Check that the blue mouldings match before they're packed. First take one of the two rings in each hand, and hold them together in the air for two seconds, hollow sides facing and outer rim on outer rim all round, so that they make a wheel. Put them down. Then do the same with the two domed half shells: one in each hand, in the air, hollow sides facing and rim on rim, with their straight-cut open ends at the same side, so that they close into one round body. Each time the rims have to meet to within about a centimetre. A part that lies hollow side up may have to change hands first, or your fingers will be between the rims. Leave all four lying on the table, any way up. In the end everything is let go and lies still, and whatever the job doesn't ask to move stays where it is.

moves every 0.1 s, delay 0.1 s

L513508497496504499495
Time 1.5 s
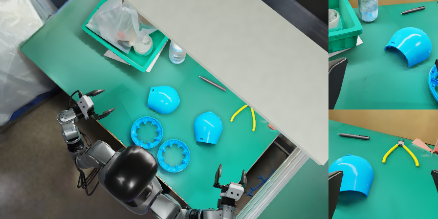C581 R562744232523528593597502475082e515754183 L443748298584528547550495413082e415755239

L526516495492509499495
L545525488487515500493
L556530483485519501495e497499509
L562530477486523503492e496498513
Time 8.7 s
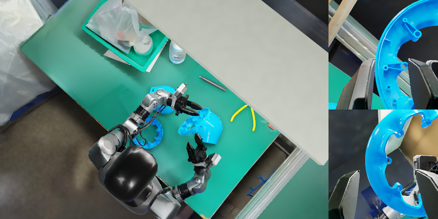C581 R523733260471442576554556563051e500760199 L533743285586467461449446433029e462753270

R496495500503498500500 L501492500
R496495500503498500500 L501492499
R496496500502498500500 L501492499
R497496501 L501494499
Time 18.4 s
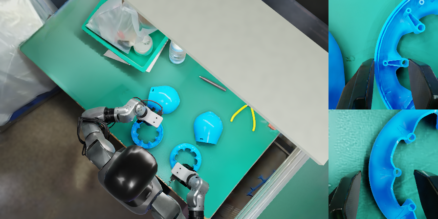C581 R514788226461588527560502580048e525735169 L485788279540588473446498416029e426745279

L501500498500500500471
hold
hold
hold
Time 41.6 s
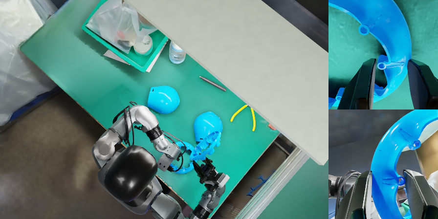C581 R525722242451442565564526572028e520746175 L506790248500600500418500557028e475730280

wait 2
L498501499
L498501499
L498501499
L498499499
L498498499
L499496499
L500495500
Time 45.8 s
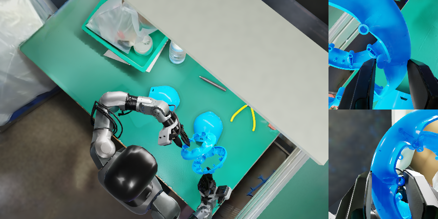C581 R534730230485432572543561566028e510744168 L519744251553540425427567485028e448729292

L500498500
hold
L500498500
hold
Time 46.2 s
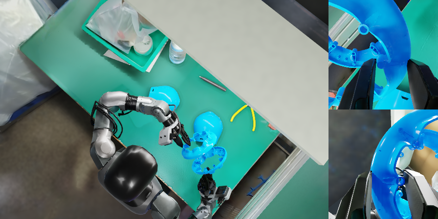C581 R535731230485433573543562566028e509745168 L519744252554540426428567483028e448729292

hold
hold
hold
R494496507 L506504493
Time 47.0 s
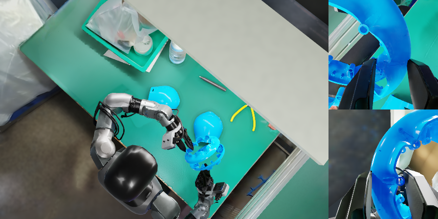C581 R532729233486433573543562565028e508746169 L522744248554538425428567482028e451730291

R492496507 L505506494
R495497505e495505504 L503504497
R497498503e496504503 L501503498
R498499501 L501502499
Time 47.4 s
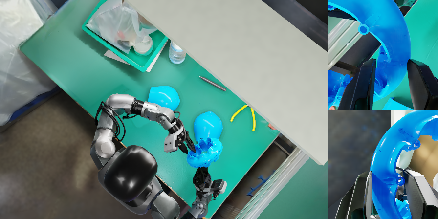C581 R530728236486433573543562565028e506747169 L524746245554538425428567482028e453731291

R498499500 L500502499
R498499500 L500502499
R498499500
R498499500
R498499500
R498499500
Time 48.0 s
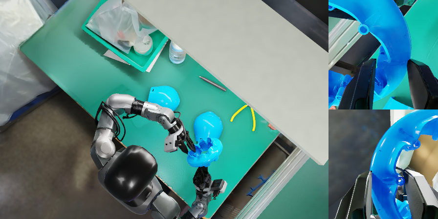C581 R530728236486433573543562565028e506748170 L524746245555538426428567482028e453731291

R498499500
hold
hold
hold
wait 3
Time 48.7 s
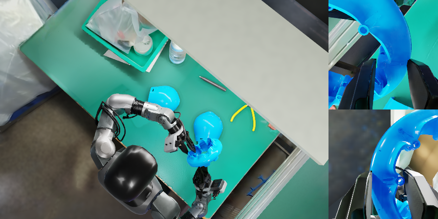C581 R530728237486433573543562565027e506748170 L524746245554539425428567482028e453731291

hold
hold
hold
hold
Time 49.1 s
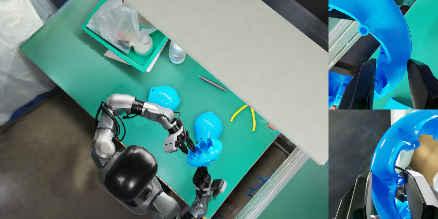C581 R530728237486433573543562565027e506748170 L524746245554539425428567483028e453731291

hold
hold
hold
hold
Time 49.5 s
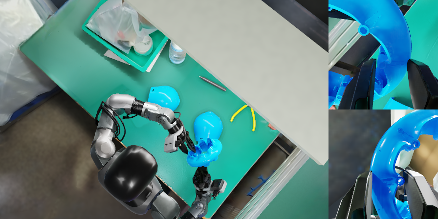C581 R530728237486433573543562565027e506748170 L524746245554539425428567483027e453731291

hold
hold
hold
hold
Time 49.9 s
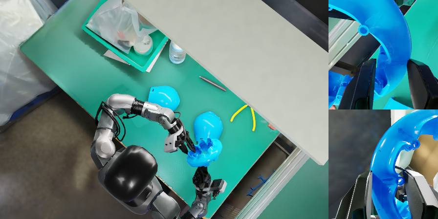C581 R530728237486433573543562565027e506748170 L524746245554539425428567483027e453731291

hold
hold
hold
hold
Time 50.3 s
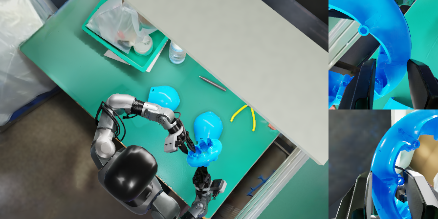C581 R529727236486433573543562566027e506748170 L524747245554539425428567483027e453731291

hold
hold
R504502495 L498498504
R508505491 L495497507
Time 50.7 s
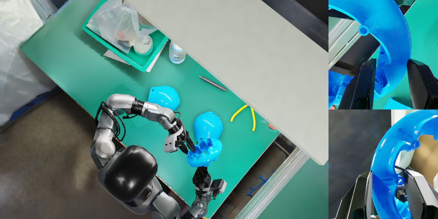C581 R529727236485433573543562566027e506747170 L524747245554539425428567483027e453731291

R516514489493501496490 L489496514502500500490
R526525491485504492490 L485493517502502499490
R530535501475504483490 L474501521509507500490
R532541509468504477490 L466511524515512502490
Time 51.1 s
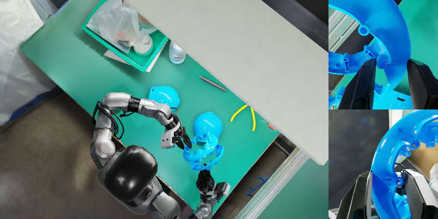C581 R532730233480437575544563564027e509745168 L521748250553544427426565486027e450730292

R533545515463504474490 L462523526523515504490
R535546516462505473490 L461529525528518505490
R536546515463505472490 L464533524530519506490
R535547515462505473490 L467534523531518507490e496500500
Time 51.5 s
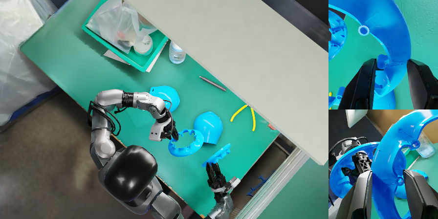C581 R542745239465484593566566536027e523738170 L506757259534568435421558519027e444726293

R536547514462505473490 L473534522531517507490e500502500
R536546513462504472490 L478532521532517506490
R537546512462504471490 L485531518532518506490
R538546510462505471490e522493528 L488532515533517507490
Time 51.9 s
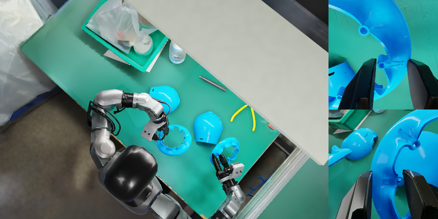C581 R550760246468536588586551510027e533732176 L497769267514591461424536555027e444726293

R538546509463505472490e520497534 L493532513531515506490
R538545507464504472490 L497532511529513506490
R534546503468504476490 L500529508521509504490
R531547498473505480490 L501527507513505502490e512503497
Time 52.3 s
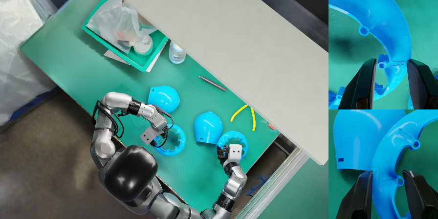C581 R559774253485575564597522496027e540731188 L494781270502600494436506576027e450729292

R524538495483505486490 L499522505506502501490e506500499
R521528494491504490490 L499517503
R518515496497504493490 L499512501
R516507500500503494490 L500509501
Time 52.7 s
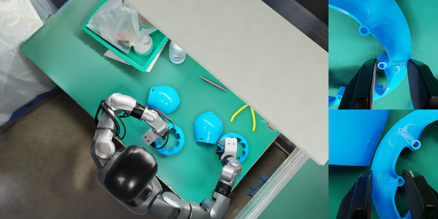C581 R562788252494588548599511492027e541734196 L494788271500600502438498578027e453730291

R515501500501503495490 L500505500
R515499500501503495490 L500502499
R515498500501503495523 L499501499499501500522
R514498500500503495523 L499501499499501500522
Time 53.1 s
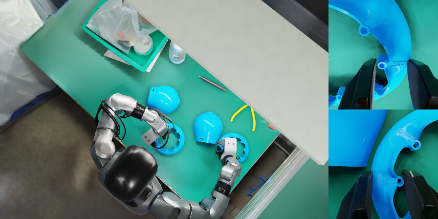C581 R562790252495587548599510492028e540735196 L495789272501600503438498578029e454731291

R513498500500503495518 L499500499499501500517
R512497500500503496500
R510496501501502497500
R507496501501502498500
